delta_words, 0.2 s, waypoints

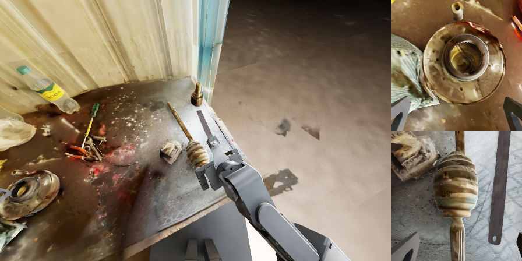R 59 446 127, -26 83 49, 88 0 47, 99. L -582 418 0, -27 91 32, 76 0 65, 98. Base. Camera 572, 0 87 50, 100 0 0

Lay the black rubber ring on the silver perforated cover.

done
